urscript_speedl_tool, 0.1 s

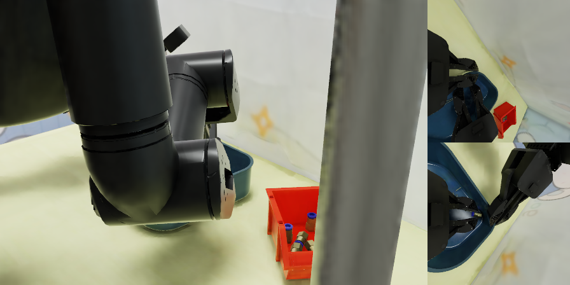R -36 476 930, -2 74 67, 100 0 3, 18. L -13 439 974, 71 70 -12, -8 -8 -99, 6. Camera 498, 0 41 91, 100 0 0

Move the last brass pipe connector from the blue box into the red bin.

speedl(in_tool([0.013, 0.004, -0.233, 0.00, 0.05, -0.01]), a=5) # right
rq_move(255) # right
speedl(in_tool([0.000, 0.000, 0.000, 0.00, 0.00, 0.00]), a=5) # left
rq_move(252) # left
